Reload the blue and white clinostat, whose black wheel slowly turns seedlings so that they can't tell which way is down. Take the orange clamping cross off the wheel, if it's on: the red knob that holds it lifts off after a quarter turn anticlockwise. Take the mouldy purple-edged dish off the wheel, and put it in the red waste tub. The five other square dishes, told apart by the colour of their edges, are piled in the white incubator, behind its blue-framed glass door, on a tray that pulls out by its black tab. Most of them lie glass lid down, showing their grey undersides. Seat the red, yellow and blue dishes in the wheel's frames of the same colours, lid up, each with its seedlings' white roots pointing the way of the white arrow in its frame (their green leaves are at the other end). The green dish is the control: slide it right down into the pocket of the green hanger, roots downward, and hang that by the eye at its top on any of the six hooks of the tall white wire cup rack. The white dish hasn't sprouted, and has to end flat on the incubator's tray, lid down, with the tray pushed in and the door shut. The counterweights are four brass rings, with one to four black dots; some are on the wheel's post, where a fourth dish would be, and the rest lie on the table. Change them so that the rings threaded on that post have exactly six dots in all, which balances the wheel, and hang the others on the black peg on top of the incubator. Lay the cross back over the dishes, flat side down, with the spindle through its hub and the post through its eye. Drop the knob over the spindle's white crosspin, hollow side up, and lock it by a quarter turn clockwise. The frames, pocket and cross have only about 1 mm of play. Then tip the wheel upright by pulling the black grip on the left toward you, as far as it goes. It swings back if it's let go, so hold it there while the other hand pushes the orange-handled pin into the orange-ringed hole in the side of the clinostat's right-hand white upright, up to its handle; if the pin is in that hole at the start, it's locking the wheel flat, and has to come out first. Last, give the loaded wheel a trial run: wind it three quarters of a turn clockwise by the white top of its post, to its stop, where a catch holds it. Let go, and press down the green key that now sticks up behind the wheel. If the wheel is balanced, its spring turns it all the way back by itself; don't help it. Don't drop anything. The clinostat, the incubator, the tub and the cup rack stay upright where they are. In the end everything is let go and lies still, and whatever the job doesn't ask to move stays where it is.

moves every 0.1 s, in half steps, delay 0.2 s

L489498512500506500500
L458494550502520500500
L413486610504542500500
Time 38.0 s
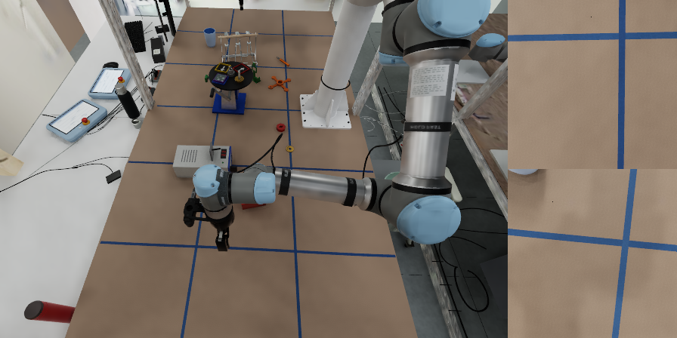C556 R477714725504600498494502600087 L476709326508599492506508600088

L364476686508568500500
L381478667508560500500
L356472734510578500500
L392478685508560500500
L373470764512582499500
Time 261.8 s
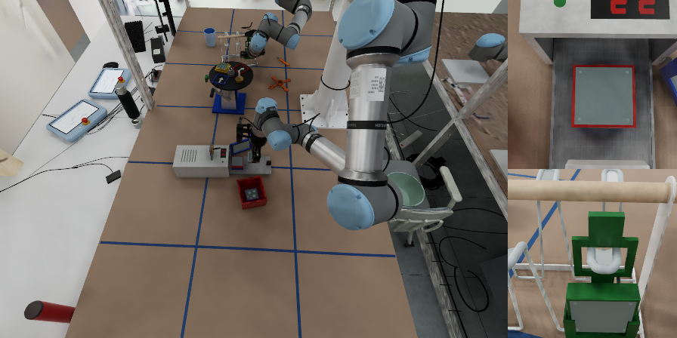C556 R493738624486571569598500520085 L499743430486599500500500600056

L516546499
L516548499
L514546499
L510538500
L508532500
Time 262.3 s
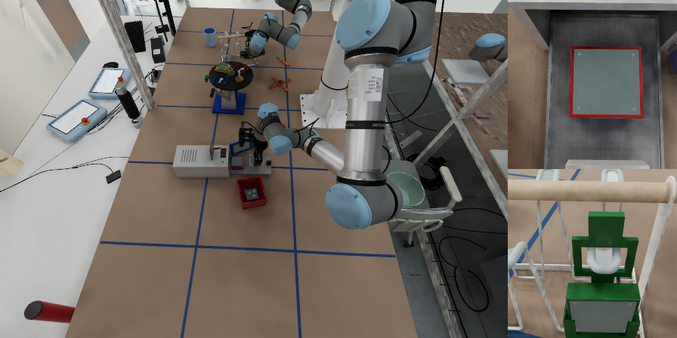C556 R493738624486571569598500520085 L501749430486599500500500600056

L504526502
L504522502
L502520504
L502518502
L502514502
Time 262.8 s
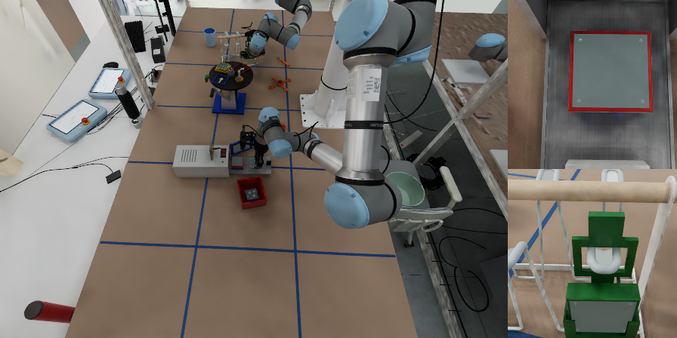C556 R493738624486571569598500520085 L501753430486599500500500600056

L502510502
L502506502500502500515
L500504504500502500515
L500504504500502500515
L500502502500500500515
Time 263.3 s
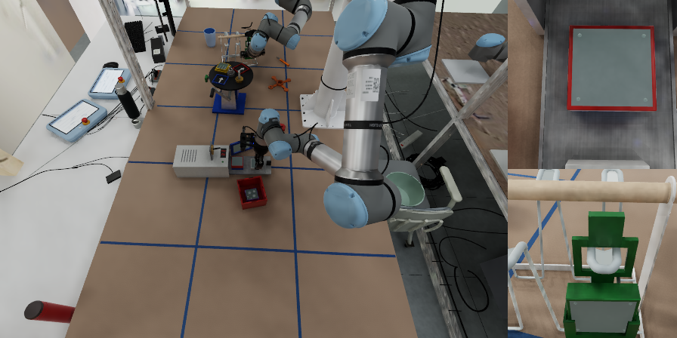C556 R493738624486571569598500520085 L502755430486599500500500600056

L500502502500500500511
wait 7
L500486498
L500474498
L500470498
L500462498
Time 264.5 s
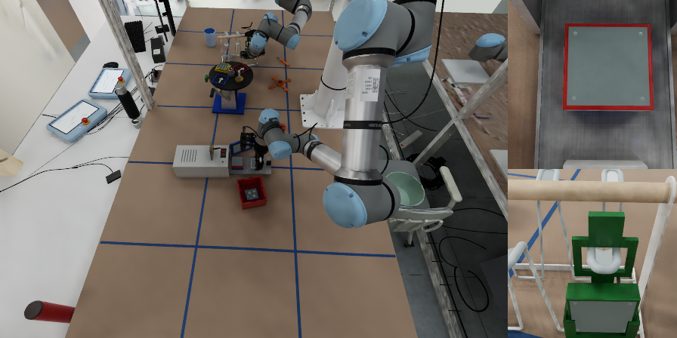C556 R493738624486571569598500520085 L502755431486599500500500600071

L500458498
L500460498
L500458498
L500456498
L498460498
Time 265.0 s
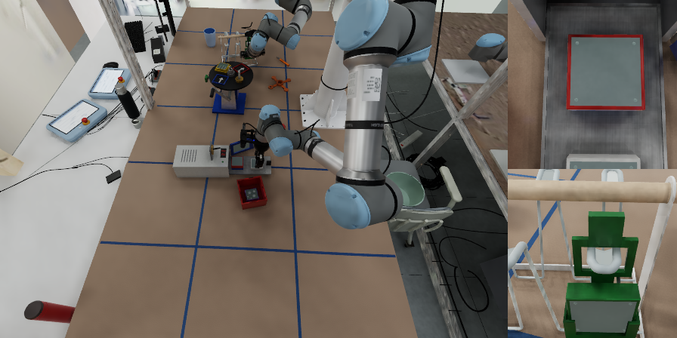C556 R493738624486571569598500520085 L502749431486599500500500600071

L498470498
L498480498
L500488498
L500494498
hold
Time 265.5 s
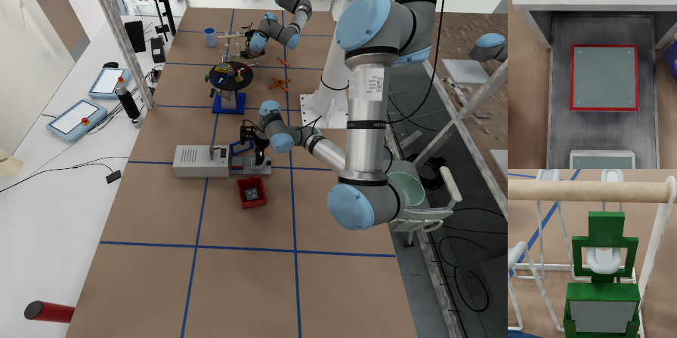C556 R493738624486571569598500520085 L502745431486599500500500600071

hold
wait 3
L476492501
L432472501
L408460502
L418464501
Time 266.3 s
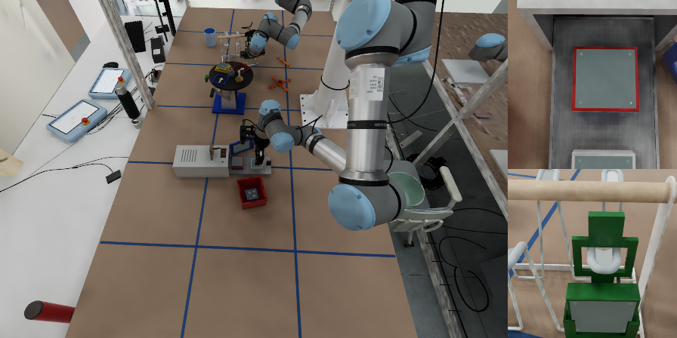C556 R493738624486571569598500520085 L500743430486599500500500600071

L442472500
L466484499
L484492501
L492496500
L496498500
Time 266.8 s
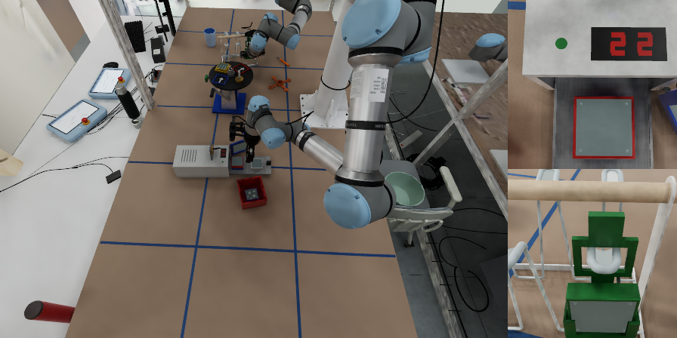C556 R493738624486571569598500520085 L491739430486599500500500600071

hold
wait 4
L492508500
L482516501
L472522501
L474520501
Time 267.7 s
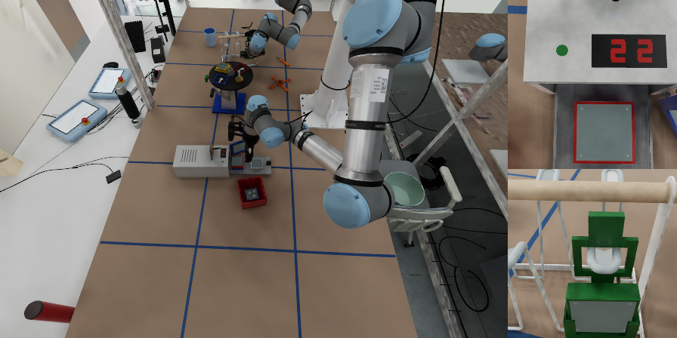C556 R493738624486571569598500520085 L490739430486599500500500600071

L470520501
L468522501
L464524502
L470520501
L468522501
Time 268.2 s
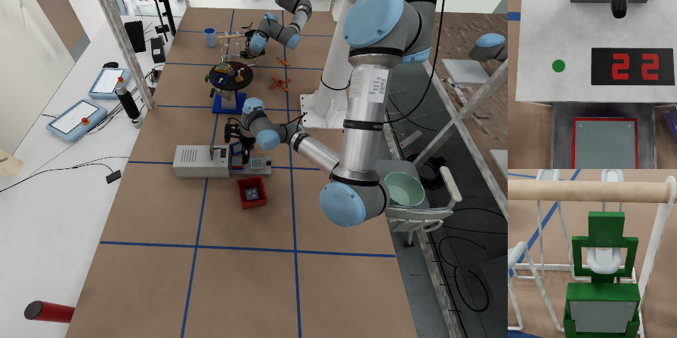C556 R493738624486571569598500520085 L485743430486599500500500600071

L468522501
L466524499
L470520501
L478520501
L486518501
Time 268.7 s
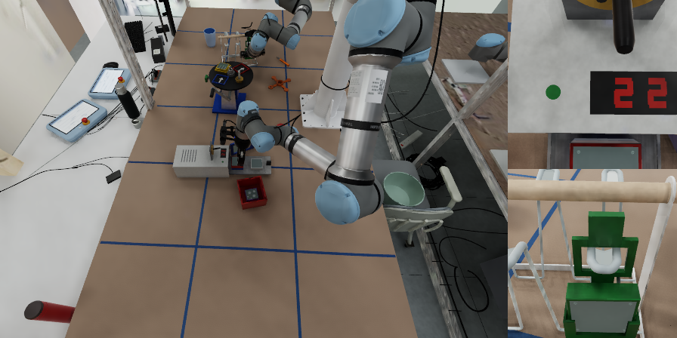C556 R493738624486571569598500520085 L480746430486599500500500600071

L492520500
L496520500
L498522500
L500522502
L500518502
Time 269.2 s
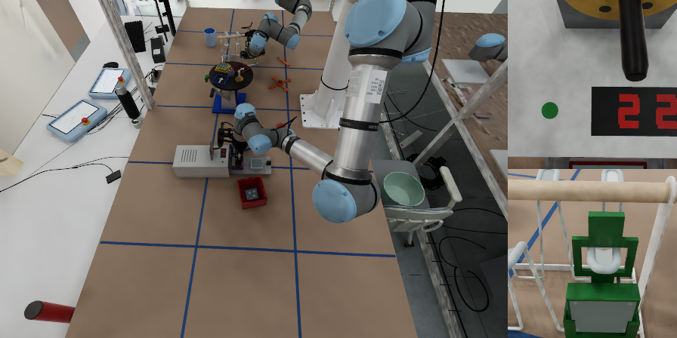C556 R493738624486571569598500520085 L479749430486599500500500600071

L502512502
L502508502
L502504502
L502502502500500500460
L502502502500500500460
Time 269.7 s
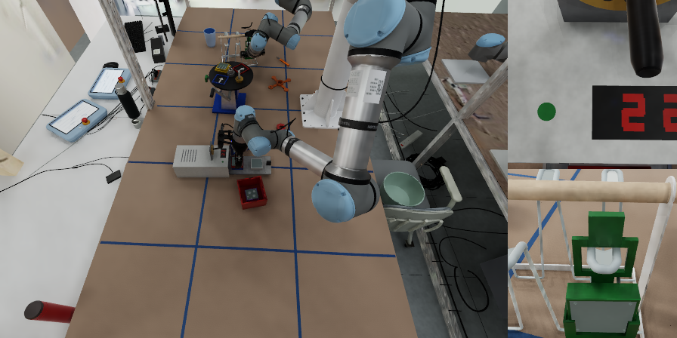C556 R493738624486571569598500520085 L479751430486599500500500600071

L500502502500500500460
hold
L500500502500500500460
L500500502500500500460
L502500500500500500460
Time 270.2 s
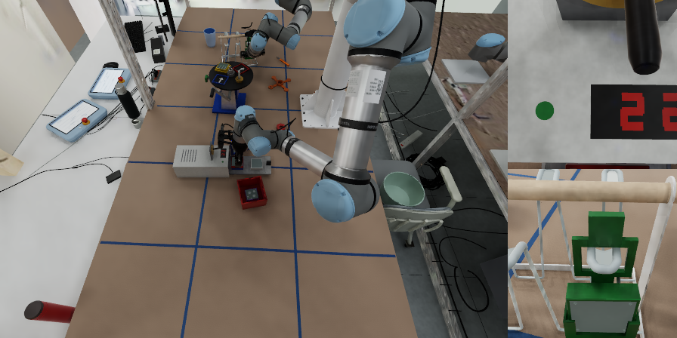C556 R493738624486571569598500520085 L479751430486599500500500600056

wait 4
L502488500
L502476500
L502470500
L500462500
L498456498
L498458498
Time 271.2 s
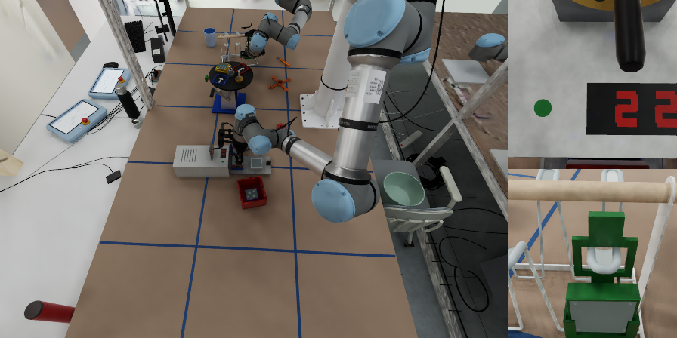C556 R493738624486571569598500520085 L479749431486599500500500600056

L498466496
L498478496
L498486496
L498492498
L498494498
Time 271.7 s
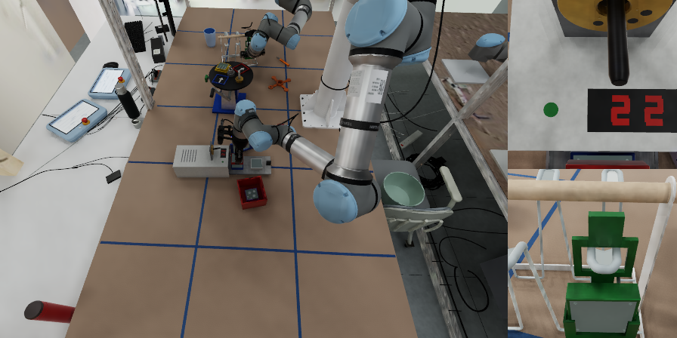C556 R493738624486571569598500520085 L479744431486599500500500600056

L500496498
L500496498
hold
hold
hold
hold
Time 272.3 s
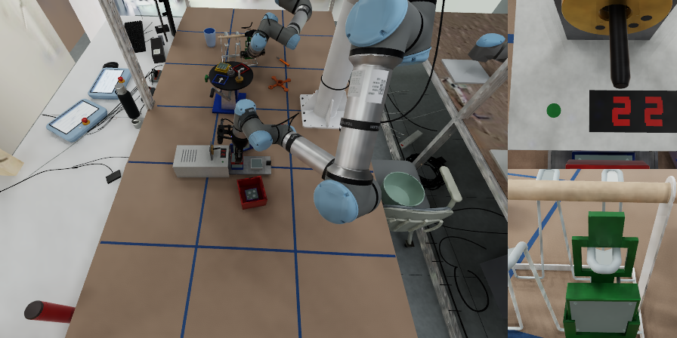C556 R493738624486571569598500520085 L479744430486599500500500600056

hold
L505482516508504502490
L520436547528514507490
L539386578547524512490
L548372584551526514490
L541394566540522510490
L530428545526514507490
L517458525514508503490
L509480514506504502490
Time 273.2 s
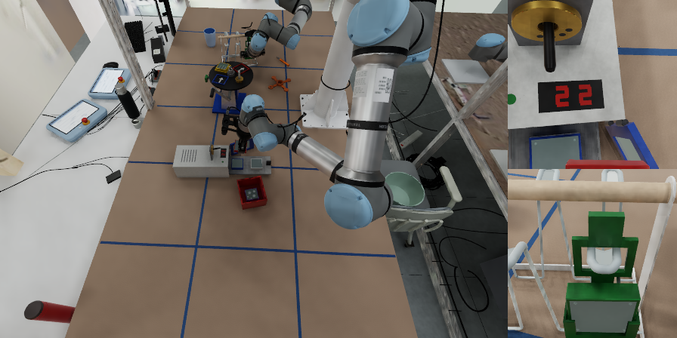C556 R493738624486571569598500520085 L484729440482596522511480597056

L504490506
L502496504
L500498502
hold
hold
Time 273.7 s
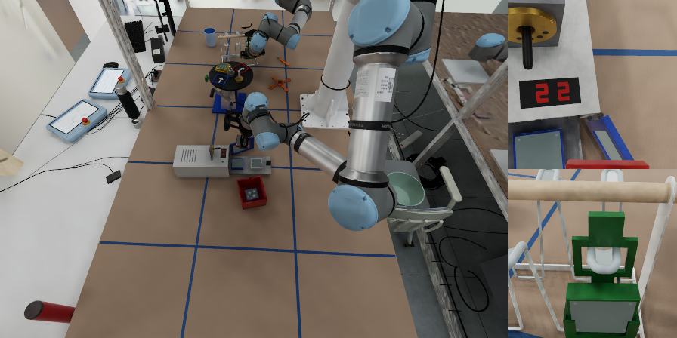C556 R493738624486571569598500520085 L485726442482595525513477597056

hold
L498500506502502502490
L495492522506504504490
L492482550512510507490
L488470585521516513490
L487452619531524519490
L490434653541530522490
L496414678549536528490
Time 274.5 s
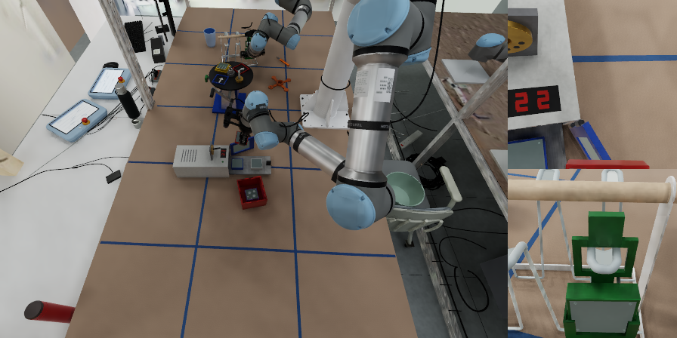C556 R493738624486571569598500520085 L484723449480593532518472594056

L504392700557540532490
L517370713564544535490
L531348719570546537490
L529378667555536530490
L541364664559536530490
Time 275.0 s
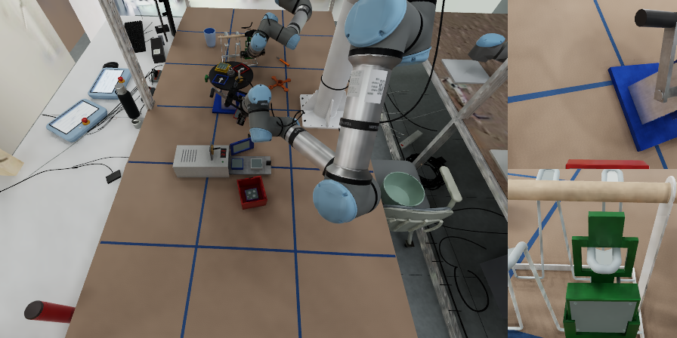C556 R493738624486571569598500520085 L484708478475576561542452577056

L555348658563538529490
L571324661571542533490
L589304656580546535490
L573346615563536527490
L582342599565536527490
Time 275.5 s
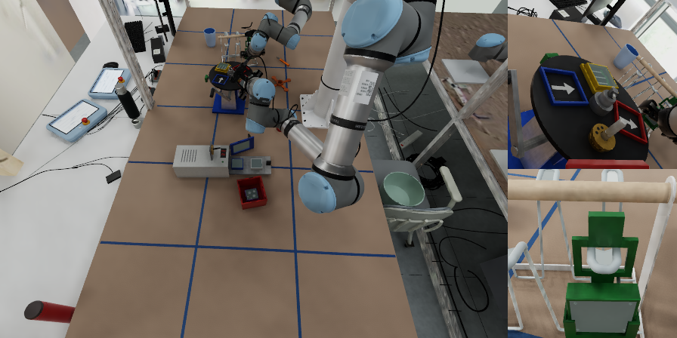C556 R493738624486571569598500520085 L491684503481546586565440547056

L590340582567534527490
L599330572571536527490
L607326558575536527490
L606332540573536525490
L601348522569534523490
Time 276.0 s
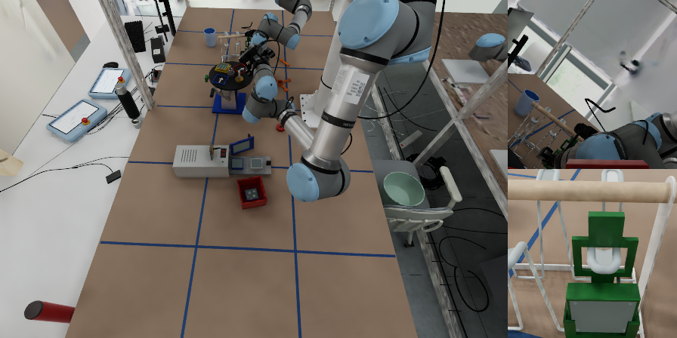C556 R493738624486571569598500520085 L505659517494510599579440511056

L590368508563530519490
L578390499555524516490
L562414495545520512490
L546440494532514509490
L530464497520510505490
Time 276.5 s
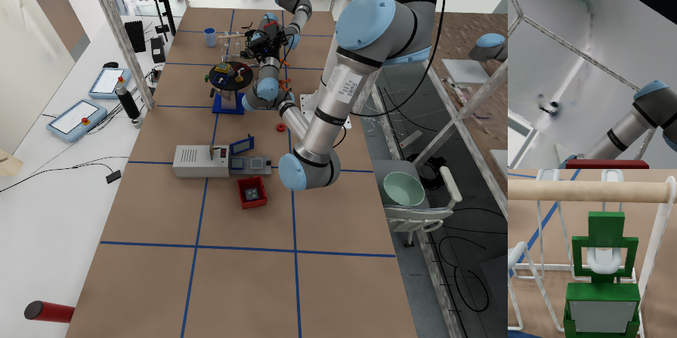C556 R493738624486571569598500520085 L518637520511477597585451479056

L516480497510506504490
L508492500
L504498500
hold
hold
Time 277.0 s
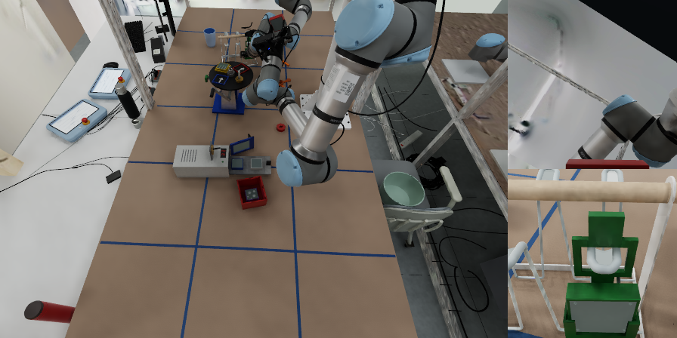C556 R493738624486571569598500520085 L522633519516470594585455471056

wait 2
R501492486494496502500
R504468452478484505500
R512426405456468508500
R524378365434454511500
R537334340421442515500
R547310342421442515500
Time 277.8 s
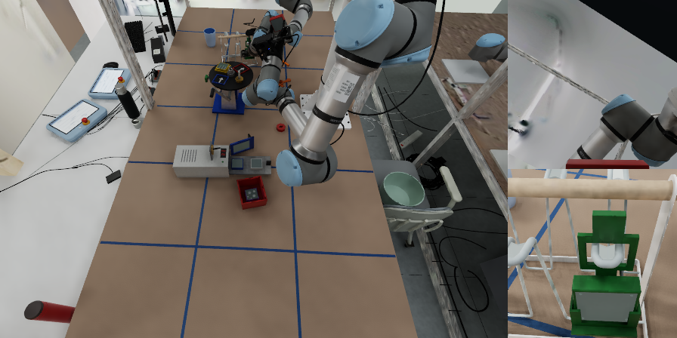C556 R494733617480578560596504527085 L522633519516470594585455471056

R547328372433450515500
R536372412454466510500
R524418449472478507500
R515456473486488505500
R507478488492494502500
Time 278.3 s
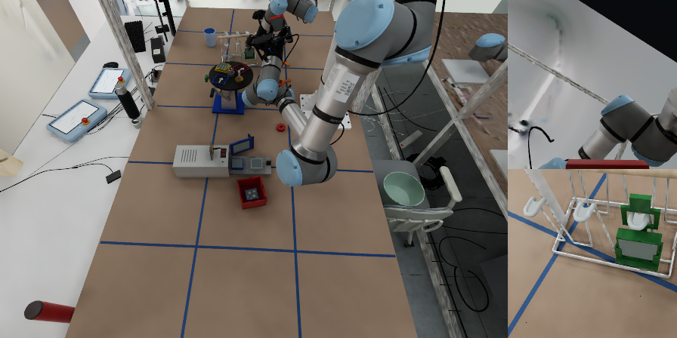C556 R499709598463590523586524545085 L522633519516470594585455471056

R504490494
R502496498
hold
hold
hold
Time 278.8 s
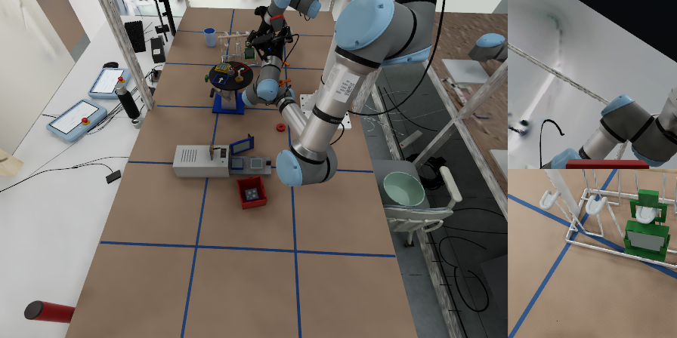C556 R500707596462590519584526547085 L522633519516470594585455471056

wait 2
R500500494
R501494478494498500500
R502488452484494503500
R503476418472488503500
R507460386458482506500
R512440355446478506500
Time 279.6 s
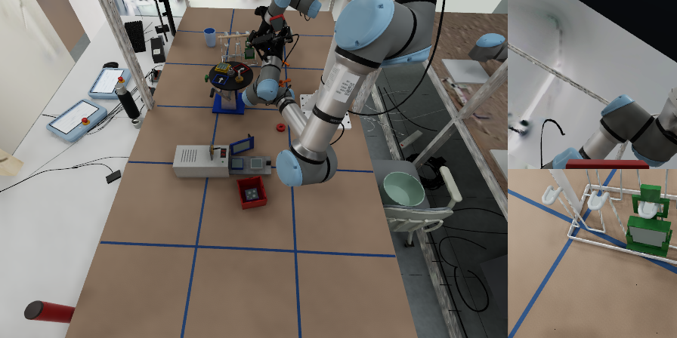C556 R500706593461591515584528547085 L522633519516470594585455471056

R519420331436472509500
R530396315428468509500
R540372304422464511500
R552348302418462513500
R564324309415460514500
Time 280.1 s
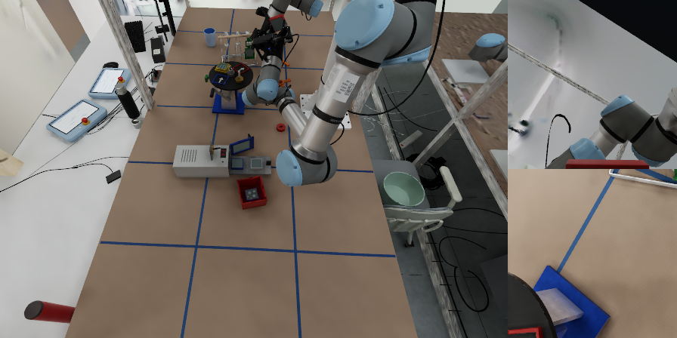C556 R503696569458589481576546546085 L522633519516470594585455471056

R554358358434470511500
R563344371432468511500
R571330385430466511500
R581308390424464513500
R592294402423462515500
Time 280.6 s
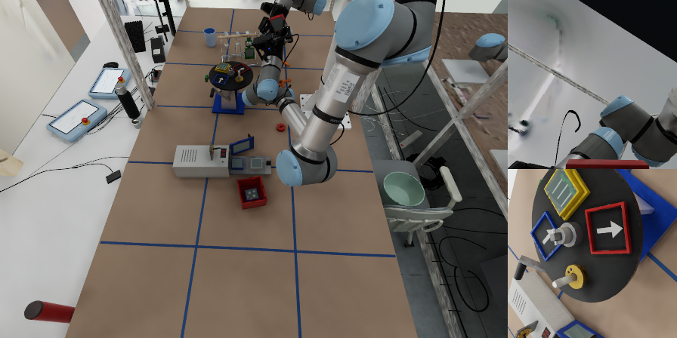C556 R511673544460571442565567537085 L522633519516470594585455471056

R597290420423462515500
R596298442427464515500
R590314462435468515500
R579338479442472512500
R566368489454478510500
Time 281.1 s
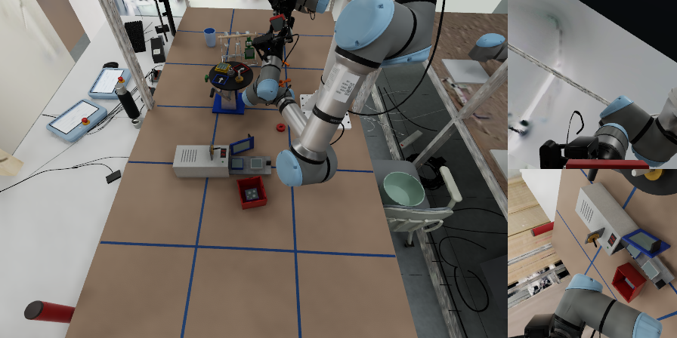C556 R525643531470539413554582519085 L522633519516470594585455471056

R548404496466484507500
R532438499478490505500
R518464499488494505500
R510480500494498502500
R504488500
